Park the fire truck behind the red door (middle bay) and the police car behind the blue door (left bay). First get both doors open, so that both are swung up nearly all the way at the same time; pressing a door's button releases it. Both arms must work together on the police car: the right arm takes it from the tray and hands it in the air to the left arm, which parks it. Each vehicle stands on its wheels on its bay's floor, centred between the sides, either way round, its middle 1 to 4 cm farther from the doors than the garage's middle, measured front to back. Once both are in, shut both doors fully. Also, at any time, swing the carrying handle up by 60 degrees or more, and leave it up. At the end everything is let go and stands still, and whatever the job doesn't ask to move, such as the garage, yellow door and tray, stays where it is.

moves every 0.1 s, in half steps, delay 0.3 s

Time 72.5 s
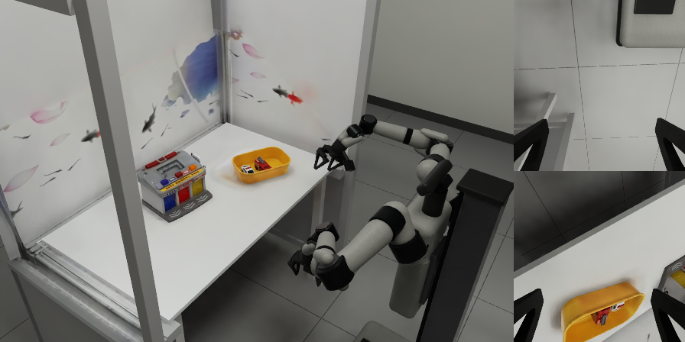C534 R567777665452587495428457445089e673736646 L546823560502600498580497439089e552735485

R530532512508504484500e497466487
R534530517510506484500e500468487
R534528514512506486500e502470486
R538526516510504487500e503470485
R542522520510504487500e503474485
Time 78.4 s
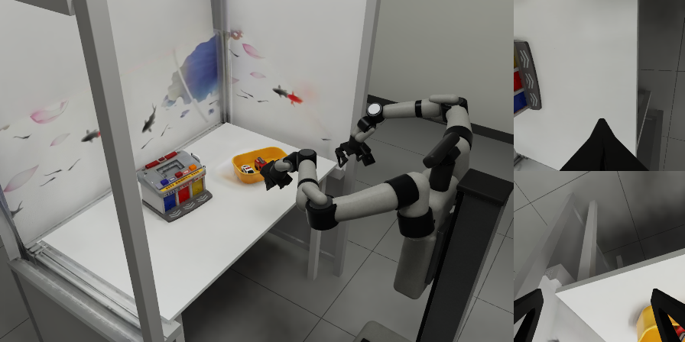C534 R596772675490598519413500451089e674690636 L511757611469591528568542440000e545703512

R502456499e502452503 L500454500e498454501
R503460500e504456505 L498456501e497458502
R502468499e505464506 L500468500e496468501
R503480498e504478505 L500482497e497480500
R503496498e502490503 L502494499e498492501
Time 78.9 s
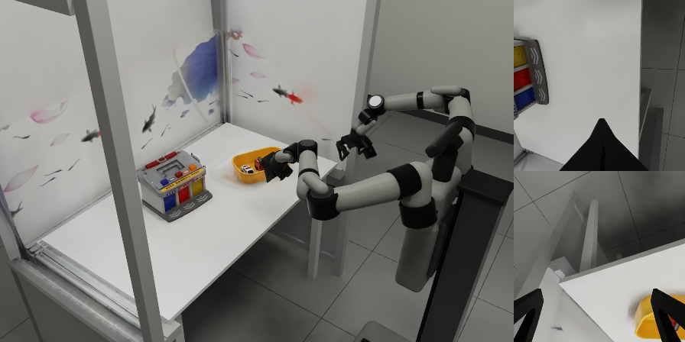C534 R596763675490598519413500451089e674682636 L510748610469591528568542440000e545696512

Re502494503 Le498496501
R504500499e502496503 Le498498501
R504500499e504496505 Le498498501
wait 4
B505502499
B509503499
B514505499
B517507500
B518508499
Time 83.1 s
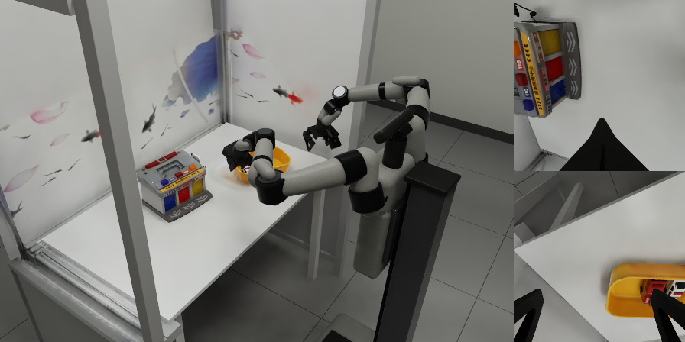C534 R562761687490598518412500452089e640679647 L476746623469591529567542439000e510693525

B517508499
B517508499
B517508499
B518508500
B518508499
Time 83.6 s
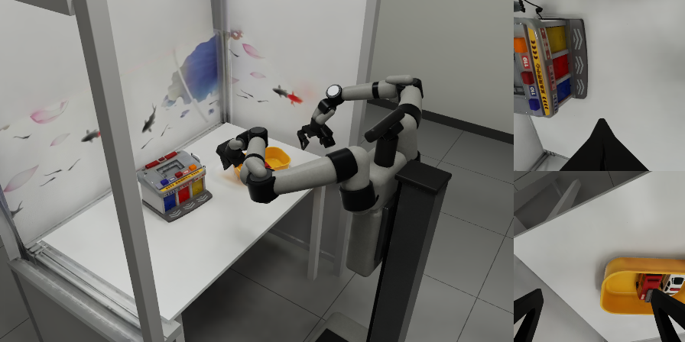C534 R557761689490598518412500452089e634679649 L471746625470591529567542439000e504693527

B518508499
B518508499
B518508499
B518508499
B518508499
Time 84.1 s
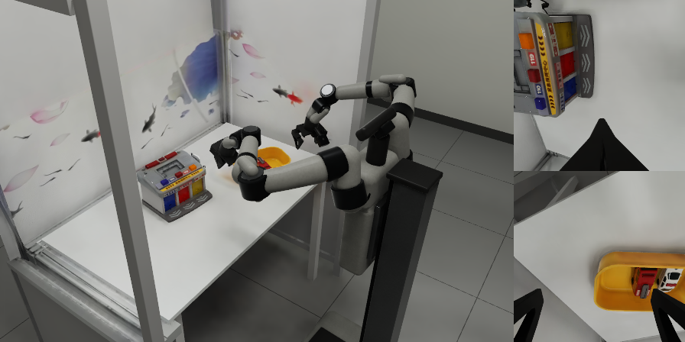C534 R551761690490598518412500452089e629679650 L465746627470591529567542438000e498693529

B518508499
B517508499
B517508499
B517508499
B518508499
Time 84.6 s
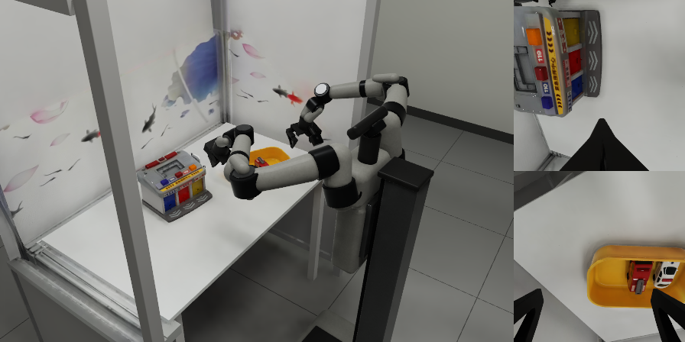C534 R546761692490598518412500452089e623679652 L459746630470591529567542438000e492693531

B518508499
B518508499
B518508499
B518508499
B518508499
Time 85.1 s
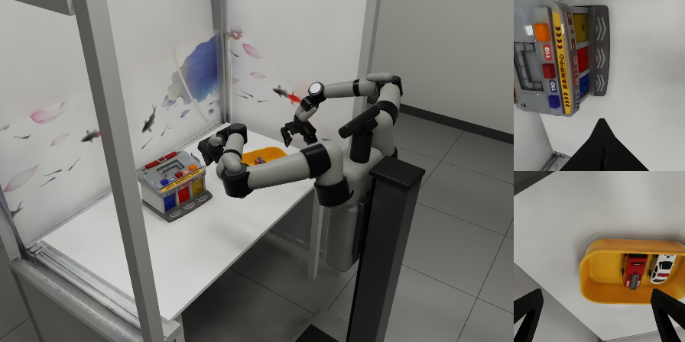C534 R540761694490598518412500452089e617679654 L454746632470591529567542438000e486693533

B518508499
B518508499
B518508499
B517508499
B517507499
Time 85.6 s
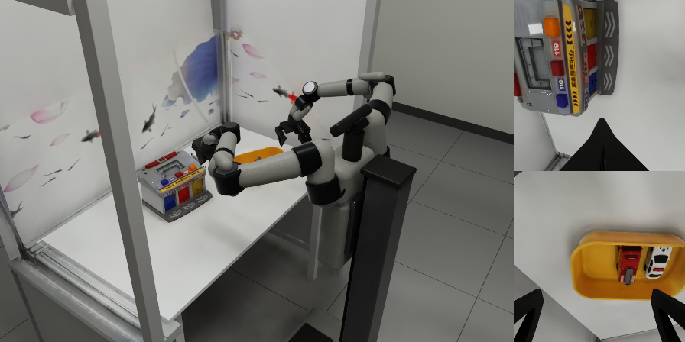C534 R535761696490598518412500453089e612679656 L448746634470591529566542438000e480693535

B517507499
B518507499
B518508499
B518508499
B518508499
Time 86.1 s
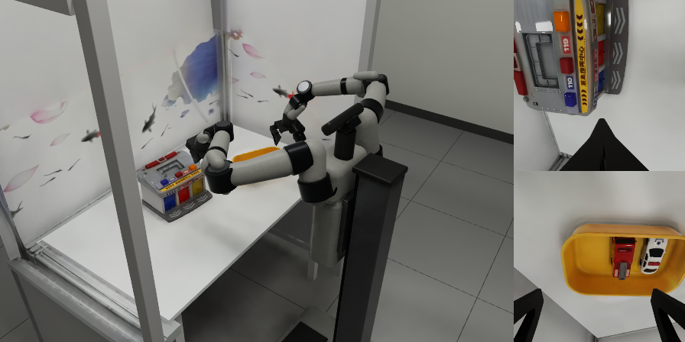C534 R530761698490598518412500453089e606679658 L443746636470591529566542438000e474693537

B518508499
B518508499
B518508499
B517508499
B517508499
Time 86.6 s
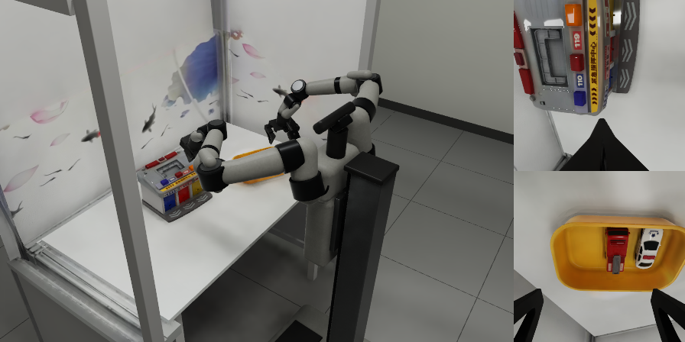C534 R524761701490598518412500453089e601679660 L437746639470591529566542438000e469693539

B517508499
B518508499
B518508499
B518508499
B518508499
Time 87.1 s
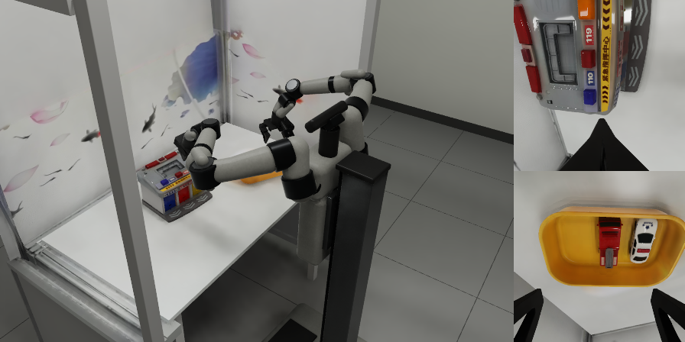C534 R519761702490598518412500453089e595679661 L431746641470591529566542438000e463693542

B518508499
B518508499
B518508499
B513506500
B508504500
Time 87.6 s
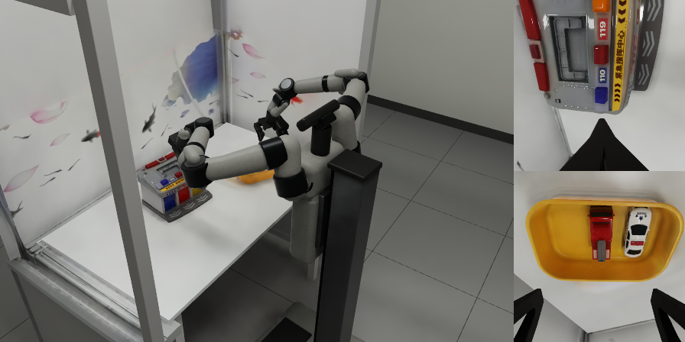C534 R513761705490598519411500453089e590679663 L426746643470591529566542437000e457693544

hold
hold
hold
hold
R498520504500498500478 L490514501
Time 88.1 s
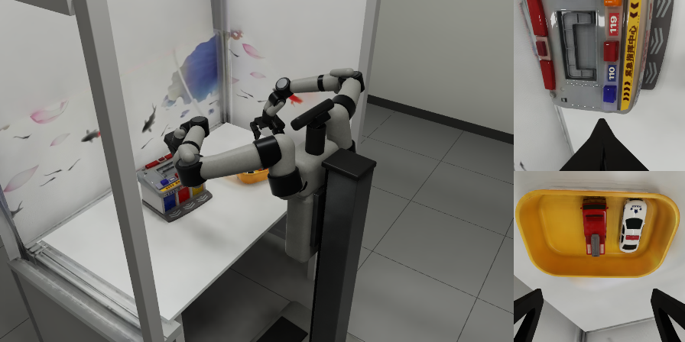C534 R510761706490598519411500454089e586679665 L423746644470591529566542437000e454693545

R496540511500498500478 L480528498
R496554511500500500489 L465554496
R493552511 L455572496
R490550513 L453582498
R493552514 L457580500
R490550513 L471562503
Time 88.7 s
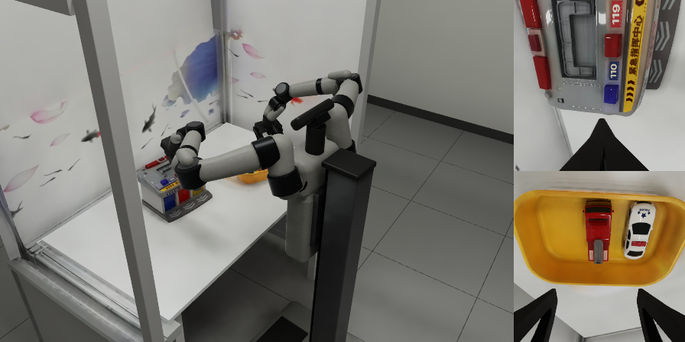C534 R510769708491598519412501452066e584683667 L416755643470591529566542438000e453697545

R490548513 L484550503
R490548516501500502500 L498534504
R490550513 L503524503
R491530508 L504520499
R493510501 L503520497
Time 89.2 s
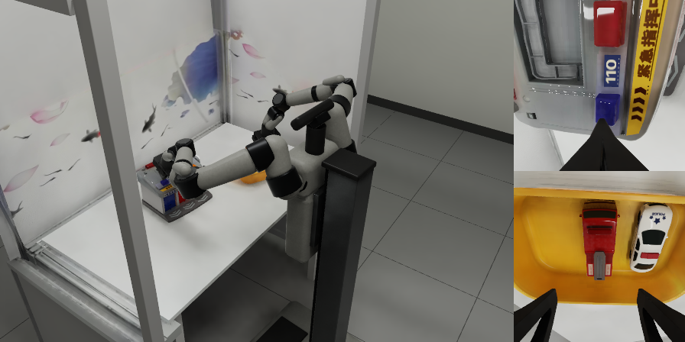C534 R510782711491598519412501452066e580688669 L410771642470591528566541438000e452705547

R493498504 L503516497
R494496505 L505514496
R494494505 L503494497
R494494505 L502474499
R495498504 L511464517
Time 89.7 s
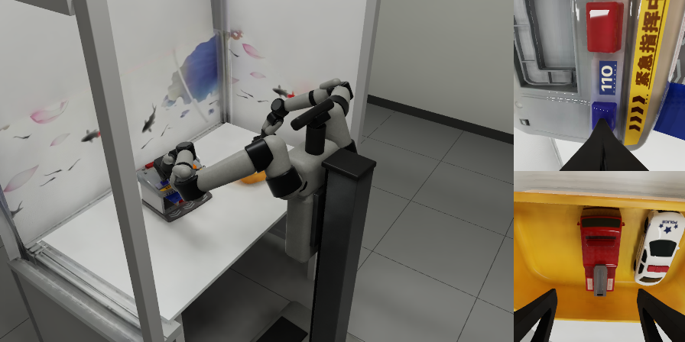C534 R509787711491598518412501452066e578692671 L410772643469590530566543438000e452707547

L523464533
L548478556
L567492572
L558510558
L537520537
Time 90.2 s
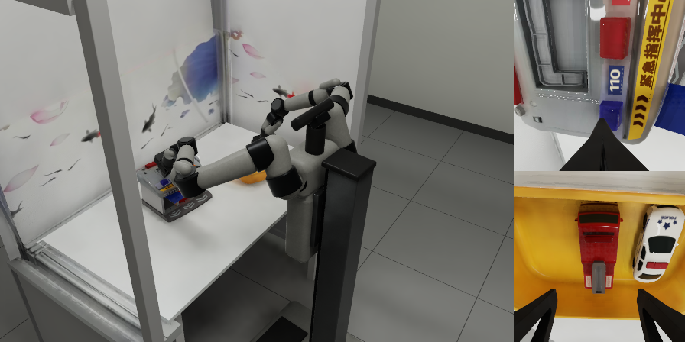C534 R509787712491598519412501452066e578692671 L413768647469591529567542439000e452706551

L508526509
L502528499
L503528495
L502524493
L500516494
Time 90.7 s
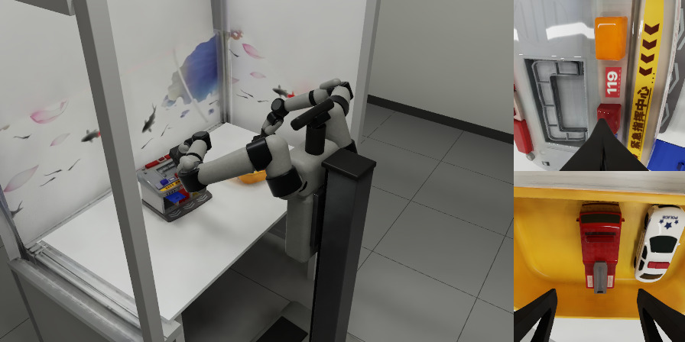C534 R509787712491598519412501452066e578692671 L423772657471591530565542437000e453708559

L502514493
L500494494
L499474498
L486466512497498500522
L471466522498498501522
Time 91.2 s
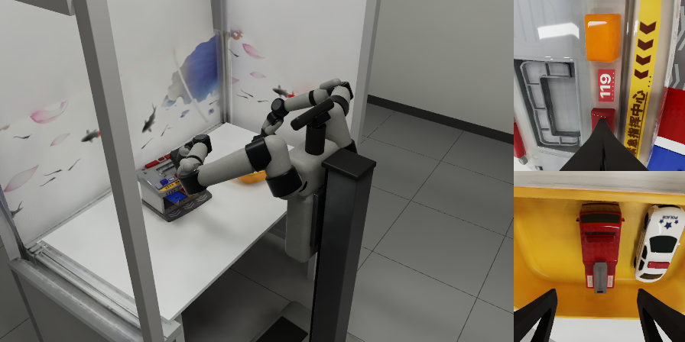C534 R509787712491598519412501452066e578692671 L423773657470590531565543437000e453709559

L457482539500500500516
L455494552
L469506540
L488512526
L500510513
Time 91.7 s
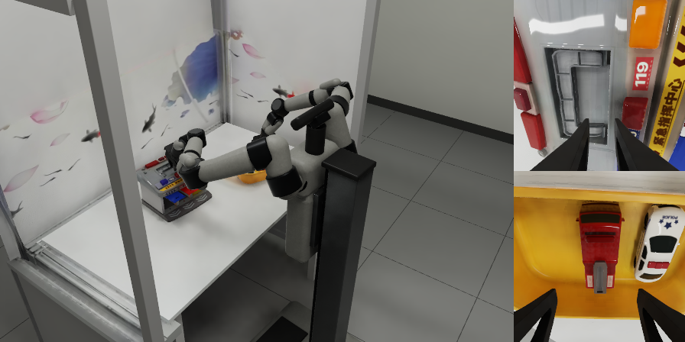C534 R509787712491598519412501452066e578692671 L414768662469591528566542438021e454708564

L502504506
hold
L497498500
L497498500
L497498500
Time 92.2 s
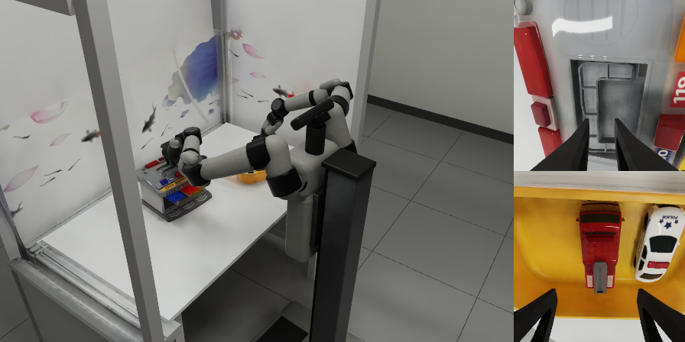C534 R509787712491598519412501452066e578692671 L413770666470591529566542437021e455710569

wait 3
R498510501500498500500 L497502503
R496522501 L491506505
R496544498 L491510508
R499562496496498498500 L495510510
R502566493 L499504508
R502560493 L502500506
R500546494 L503496503
R502532496 L503496503
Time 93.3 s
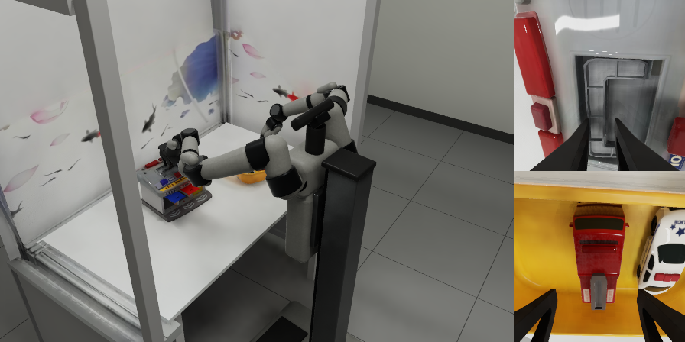C534 R508796714490598519413501451066e575697672 L410772667470591528566541437021e456711570

R500514497 L501498502
R500506497
hold
hold
hold
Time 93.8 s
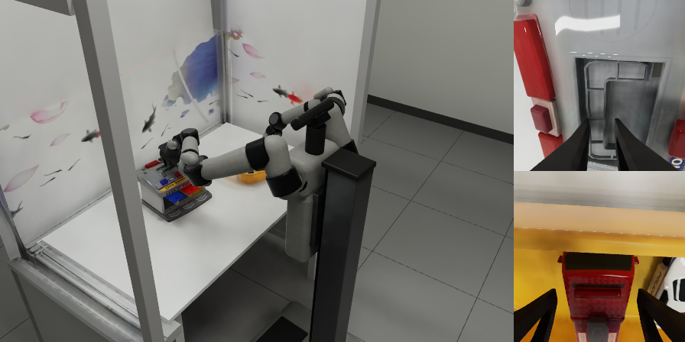C534 R508803713490598518413501451066e573701673 L411772667470591528566541437021e456711571

R500504497500500500461 L500502503
R500504497500500500461 L500504506
R500504497500500500475 L499506508
R499506496500500500485 L499506508
R500506494500500500485 L500506506
R500504494499500498485 L501502504
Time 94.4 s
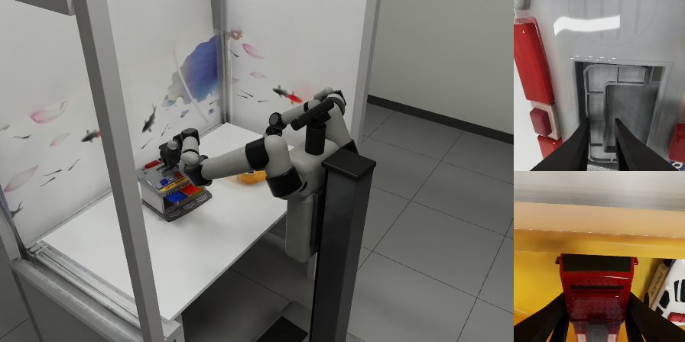C534 R508803713490598519413501451042e573702673 L411772668470591528566541437021e456711572

R503504495
R502504493
R502504493
R502504493
R500488494
R503470497
R503440500
R505416506
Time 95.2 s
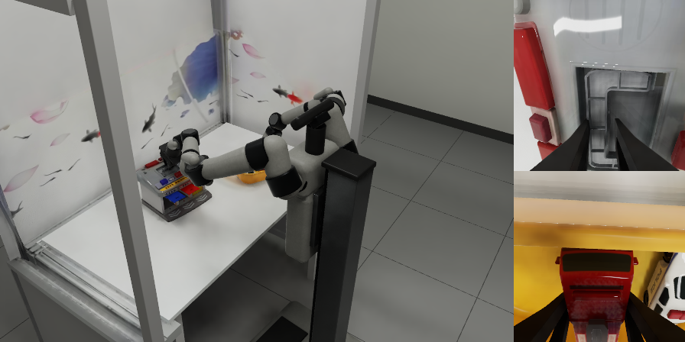C534 R507803713490598519412500452042e573700673 L411773668470591528566541437021e456712572

R508400519
R507402518
R505424512
R505440512
R505464509
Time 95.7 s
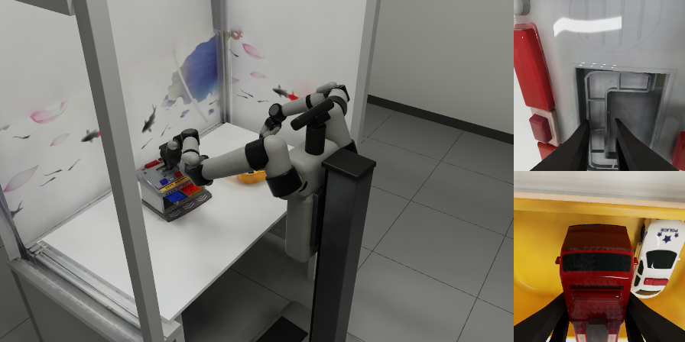C534 R507789711491598517413500451042e576694671 L411773668470591528566541437021e456712573

R505476509
R504484507
R504486507
R505484509
R505484509
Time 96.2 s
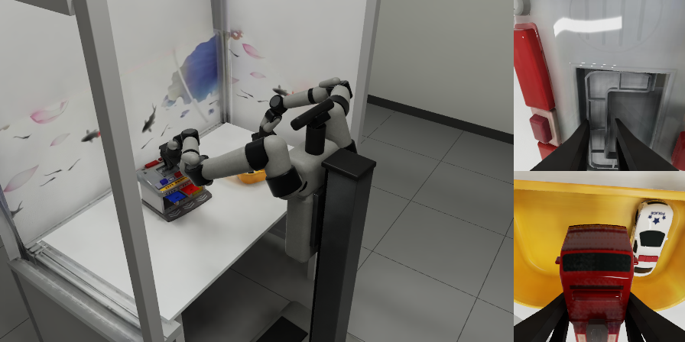C534 R507783711491598517413501451042e578690670 L411773668470591528566541437021e456712573

R502488506
R500492503
hold
hold
hold
hold
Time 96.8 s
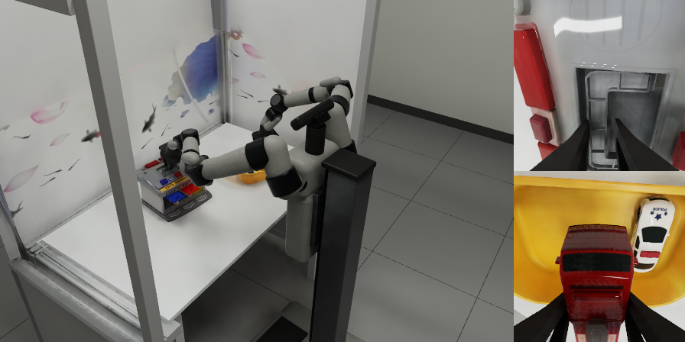C534 R508782712491598518413501451042e578690670 L411773668470591528566541437021e456712573

hold
L500498500500500500490
L498498501500500500490
L500500500500502500494
L500500500
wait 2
L502496499511500509506
L503492497520500520500
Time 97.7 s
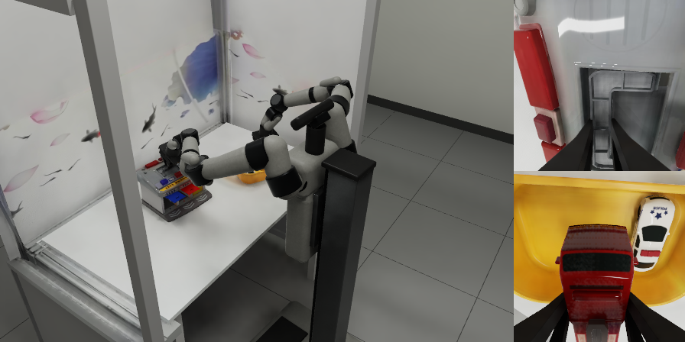C534 R508781712491598518413501451042e578690670 L410773669470591529565542437015e456712571

L505492493522500523500
L503492492522500523500
L505492490522498523500
L505494490522498523500
L505494490522500523500
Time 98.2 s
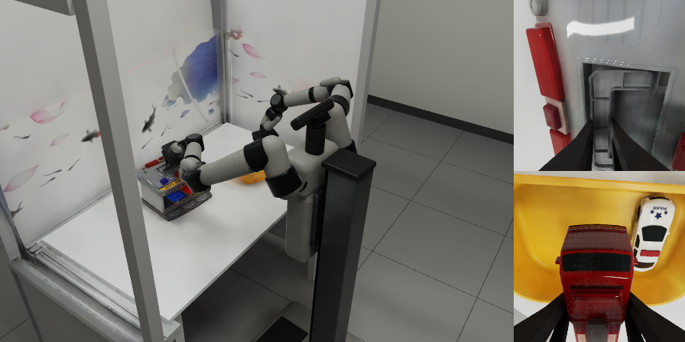C534 R508781712491598518413501451042e578690670 L411770669457579543557561445014e455716565

L505496490524500524500
L505496490524500524500
L505496490522498523500
L506496489522498523500
L506496489524498524500
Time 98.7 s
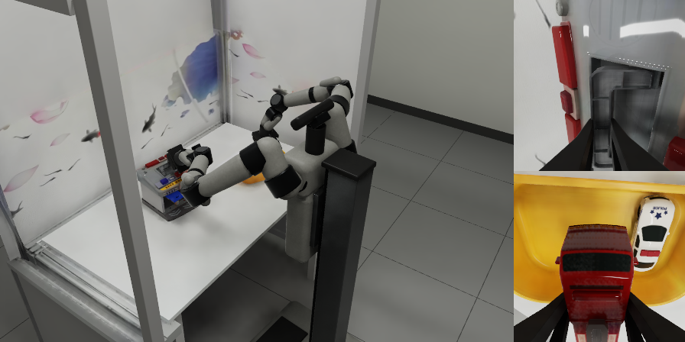C534 R508781712491598518413501451042e578690670 L412768668442557558541582460014e454723558

L505498488524500524500
L505498488522498523500
R495498488502492499490 L505500488522498523500
R489496478504486499490 L506502489522498523500
R479494457506474498490 L508500491522500523500
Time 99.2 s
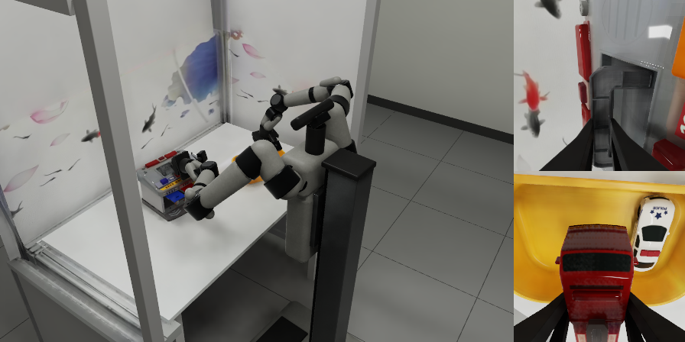C534 R508781712491598518413501451042e578689670 L414767666432530567522595479014e457733554

R476496447507468496490 L505502490522498523500
R470496441509464498490 L501502492513498512514e528554489
R469494440509464498490 L499502496504498505508e524544488
R469494440507464496490 L504504499
R465494438507462496490 L506506500
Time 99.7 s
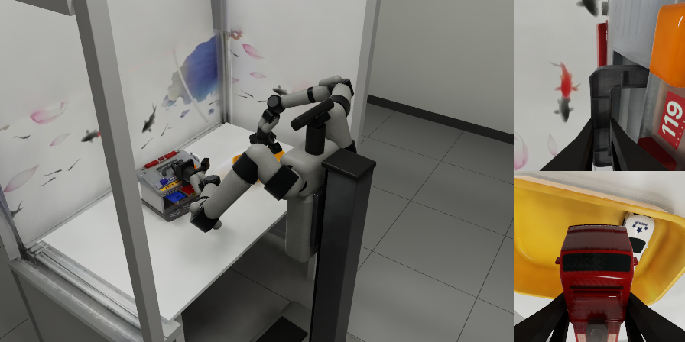C534 R503779704489597522424506435042e578688669 L415767663428504569503600497018e460743552

R465494435507462496490
R467496434507462496490 Le513522491
R466496437509462498490 L518496484e515524474
R468496435507462496490 L536496469
R468496432507462496490 L555482447499506496540
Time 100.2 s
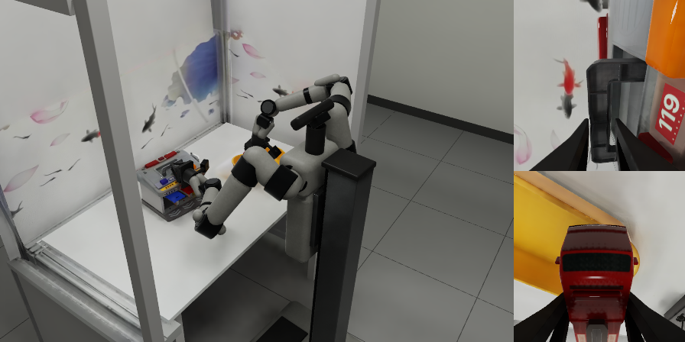C534 R496777690485595526448515416042e576686669 L415767663428503569502600497021e463747548

R467494434507462496490 L554464427496506493540
R468494432507462496490 L543478434495522478532e493468397
R468496435507462496490 L528504450496536464512e498460393
R468496432507462496490 L518520447493540461500
R468496432509462495490 L527528448492542460500
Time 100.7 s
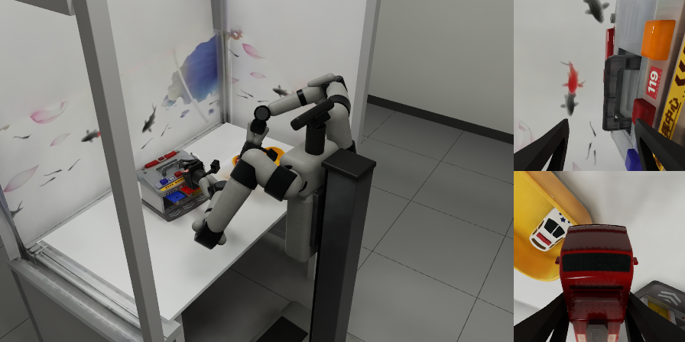C534 R489775676479593529477524406042e570685669 L430761653436510576512599498063e463745535

R470496431509462495490 L528516452493544461500
R468496432507462496490 L525514452493544461500
R471496433506462495490 L526514451493544461500
R471496433508462493490 L524520451493544461500
R470494431509462495490 L522522452491544462500
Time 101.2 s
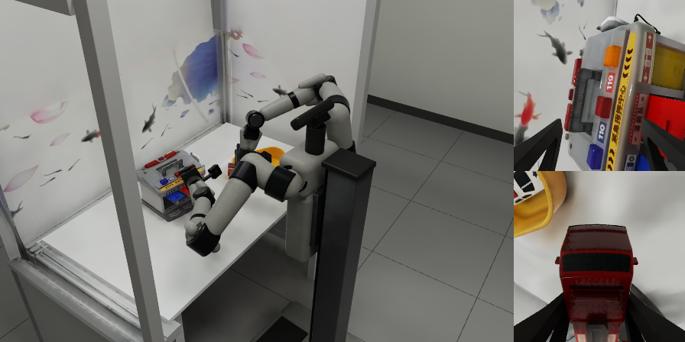C534 R481773662473592529507532406042e562685668 L437765642479529593545588483066e461731516

R468494430507462496490 L523516454494544463500e496484501
R470496431507462496490 L527512455494544463500
R471496433507462496490 L526510457494544463500
R473494431509462495490 L533508461497546460500
R473494431509462495490 L531510463497546460500
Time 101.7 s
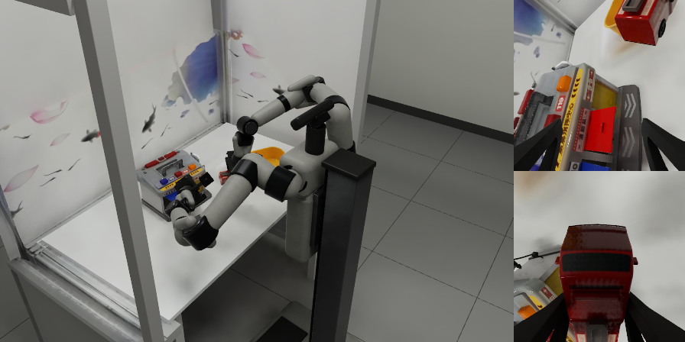C534 R474772647468591528537539416042e552686666 L444771630529533590563564456066e460724513

R477496443505470496490 L523508472498536470500
R485498455503478497490 L521504482499526480500
R493500477503488497490 L513502491501514492500
R500502487500494497490 L506500498500506500500
R503504495 L503500497
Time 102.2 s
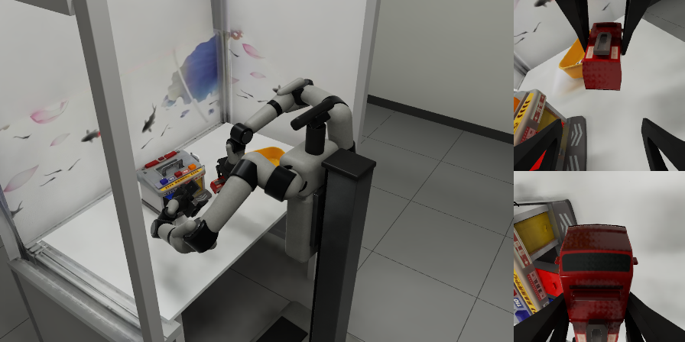C534 R467770635463590524558543430042e543687663 L450773621565520574562542434066e460730518

R503504495 L503502497
R503504495 L506502498
R503504495 L505502496
R502502496
hold
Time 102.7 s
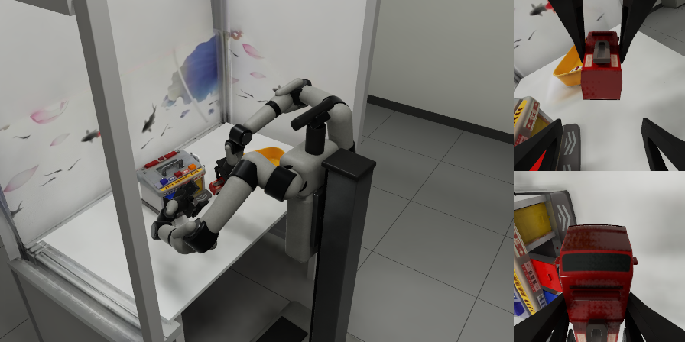C534 R467770634463590524560542432042e542687662 L451772621566518573561542433066e460732519

hold
hold
hold
hold
L519498516
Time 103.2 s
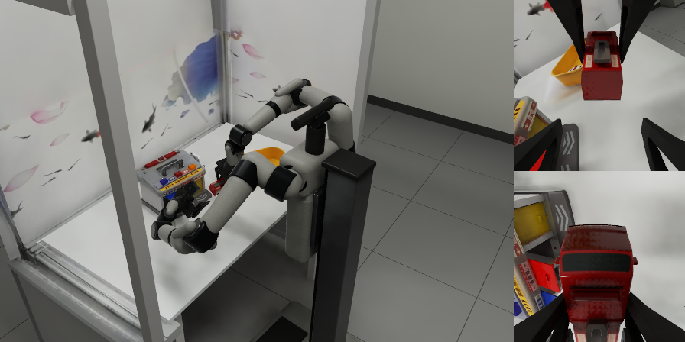C534 R467770633464590523560542432042e541687662 L451773621567519572561542433066e460732519

L537498531
L543494537
L540496534
L536492532
L537490531
L523494520
L506494510
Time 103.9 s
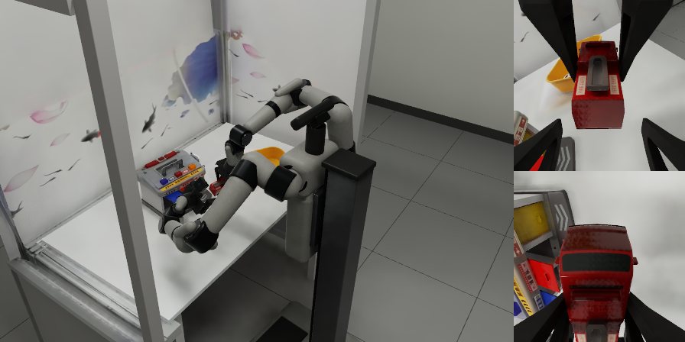C534 R467770633464590523560542432042e541687662 L460773628567520572560543432066e460733519

L498498504499500498460
L500498503499500498460
L501496502500500500473
L501498502500500500485
L500500500499500498485
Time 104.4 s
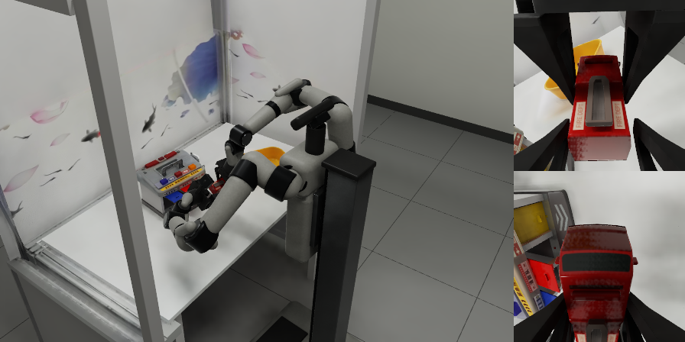C534 R467770633464590523561542432042e541687662 L463772630567520571559543432041e460733520

L500498500499500498485
R500498500500500500518
R500498500500500500518
R500498500500500500514
R500496500
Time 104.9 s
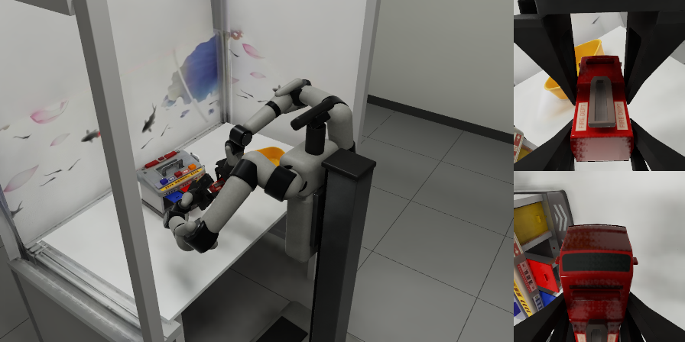C534 R467770633464590523561542432044e541687662 L463772630567520571559542432041e460733520

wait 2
R507480496
R513464491
R522442489500504503500 L485500489
R526430499500508503500 L472502477
R525454523497518503500 L450510464499492498490
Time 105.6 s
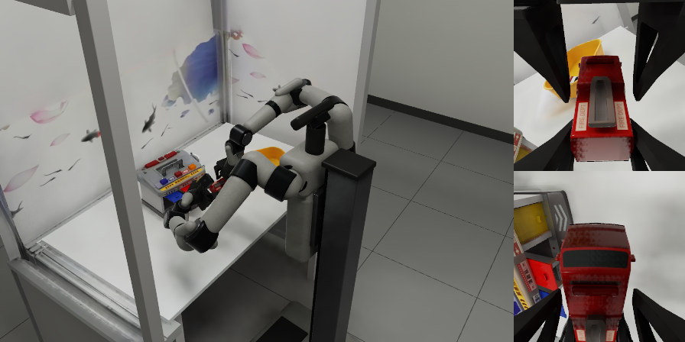C534 R469768631465591523562541433058e543684662 L463772630567520571560542432041e460733520

R518482542494528505500 L441516453496486495490
R519508555491538505500e539484506 L454534458490468488490
R517520562490542506500e536492506 L470544468483454480490
R513520568490544506500 L484550472481448474490
R512518569490544506500 L482550473479446476490
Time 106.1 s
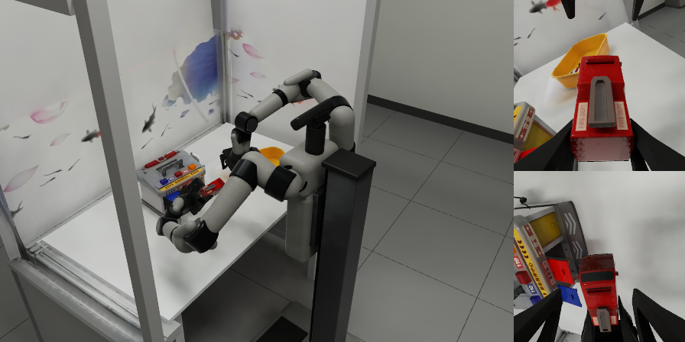C534 R475760635467591525548539422058e550677662 L452774623559519578569538438041e461730517

R515522566490544506500 L479548476480444477490
R516524565490542506500 L480544477480444477490
R519526565488542505500 L482544492485442479490
R519526565488544505500 L483540502488442484490
R518526564488544505500 L485534523494440487490
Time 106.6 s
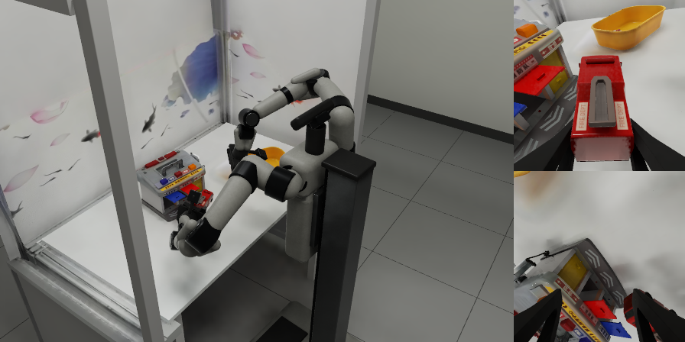C534 R478765651472591529516534407058e558678664 L446786618521524595596512476041e463724510

R518526564488544505500 L490530538497440490490
R519526565488544505500 L493524556500438494490
R520526567488544505500 L494522563502438499490
R519526565490544506500 L501514557504454499490
R519526565490544506500 L505518533505458496490e670692517
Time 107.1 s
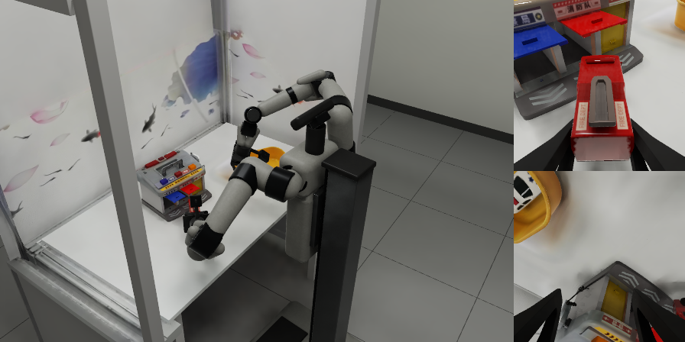C534 R481771667478593529480525405058e563681666 L440796622470531590595502531041e470736510

R519526565488544505500 L521534506499474490490e625614519
R518524567488544505500 L517518501501490492490
R515522566490544506500 L494490500
R516524565491544505500 L494486502
R519524565491544505500 L498492501e541524507
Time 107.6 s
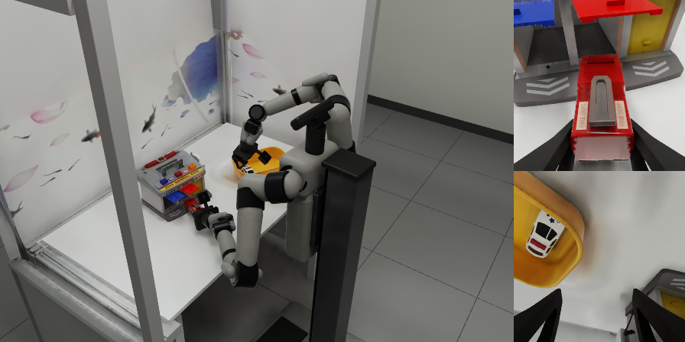C534 R486777682485595526447514416058e567685668 L441801630449533579584500555041e492766515

R518524564490544506500 L498492501e552530508
R519524565490544506500 L503500500
R521524567490544503500 L507506499
R516520552493536504500 L496502495e542520509
R510514536495526504500 L495498497e553526512
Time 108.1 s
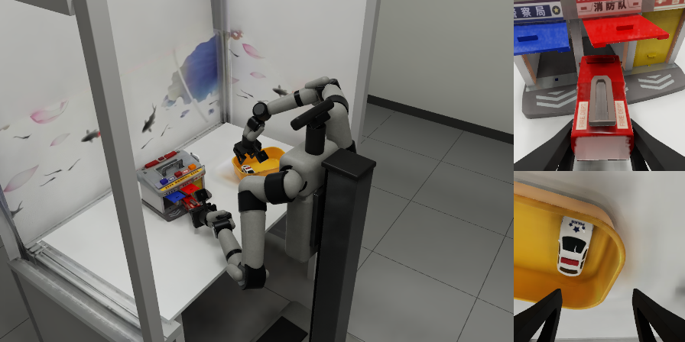C534 R489783697489597521420504440058e568690670 L440799631448530580584500555041e497770516

R505508515496512501500
R502502511500506500500
R501498507
hold
L496496498
